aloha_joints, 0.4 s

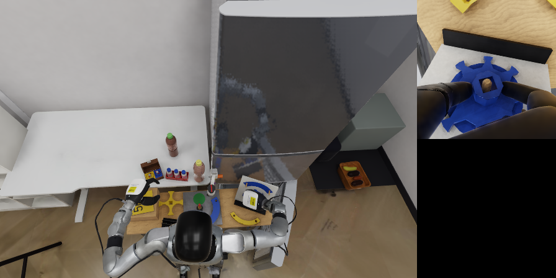R joints -17 -76 50 31 -99 -22 -58, 271 -300 5, 30 -20 -93, 17 97 -16, 35, tips -19 97 190, -19 145 197, -18 100 111, -38 101 108, -57 105 101. L joints 43 56 20 -12 5 -25 -6, 261 217 145, 28 -70 -66, 96 13 27, 53, tips 10 88 195, 11 157 199, 12 102 112, 31 108 109, 50 113 101. Camera -126 -32 1278, 53 0 -85, 4 -100 2
[0.758, 0.986, 0.356, -0.202, 0.088, -0.438, -0.105, 0.52, 0.010, 0.088, 0.195, 0.011, 0.157, 0.199, 0.012, 0.102, 0.112, 0.031, 0.108, 0.109, 0.050, 0.113, 0.101, -0.297, -1.320, 0.870, 0.532, -1.729, -0.376, -1.009, 0.34, -0.019, 0.097, 0.190, -0.019, 0.145, 0.197, -0.018, 0.100, 0.111, -0.038, 0.101, 0.108, -0.057, 0.105, 0.101]

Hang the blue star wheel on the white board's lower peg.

[0.758, 0.986, 0.356, -0.202, 0.088, -0.438, -0.105, 0.58, 0.010, 0.088, 0.195, 0.011, 0.156, 0.199, 0.012, 0.102, 0.112, 0.031, 0.108, 0.109, 0.050, 0.113, 0.101, -0.304, -1.319, 0.879, 0.537, -1.733, -0.376, -1.005, 0.00, -0.019, 0.096, 0.190, -0.019, 0.145, 0.197, -0.018, 0.100, 0.111, -0.038, 0.101, 0.107, -0.057, 0.105, 0.101]
